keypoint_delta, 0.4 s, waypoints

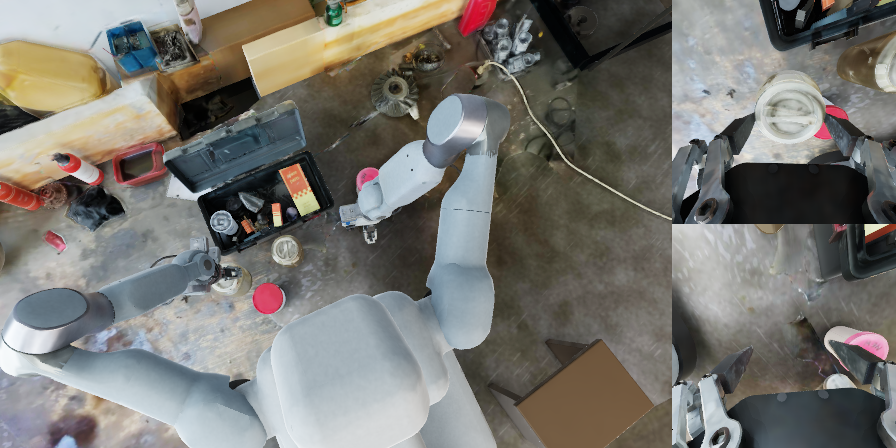R 92 1295 266, -4 100 -1, -21 0 98, 101. L -344 1263 91, -1 100 0, 98 1 17, 88. Camera 1476, 0 98 20, 100 0 0

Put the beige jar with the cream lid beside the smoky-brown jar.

R539497539517501504499500499 L543501526481500497523501505
